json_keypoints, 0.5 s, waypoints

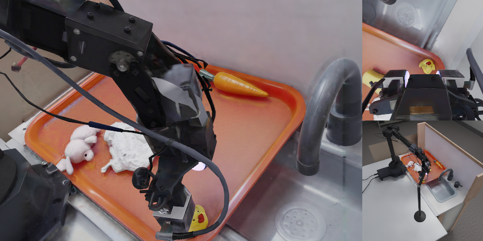R 158 -205 77, 2 -3 -100, -89 -45 -1, 41. Camera 56 -384 346, 41 62 -67, 67 -70 -24
{"arm": {"points": [155.3, -201.2, 196.4, 185.4, -190.9, 76.7, 130.6, -218.7, 76.3]}}

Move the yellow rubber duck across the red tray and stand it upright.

{"arm": {"points": [141.6, -207.7, 157.9, 168.8, -198.1, 38.1, 118.5, -223.6, 37.9]}}
